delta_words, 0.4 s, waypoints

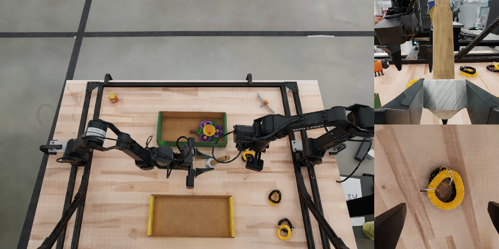R 251 978 311, -3 100 -5, 26 5 96, 80. L 76 927 254, 100 4 -3, -3 0 -100, 36. Camera 1047, -1 91 41, 100 1 0

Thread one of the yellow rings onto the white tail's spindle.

R right 2 down 5 away 1 tipaway 0 open 1 L right 0 tipaway 0 close 36
